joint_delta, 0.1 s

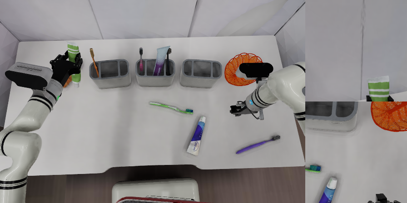R joints 36 92 -98 -77 -131 -100 203, 342 -297 112, 1 1 -100, 0 -100 -1, 0. L joints -2 -109 87 106 147 41 -172, 504 269 255, 90 -17 -40, -19 -98 -2, 30. Camera 151 21 877, 30 -1 -95, -2 -100 1

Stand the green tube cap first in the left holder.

L508439529465515398530470
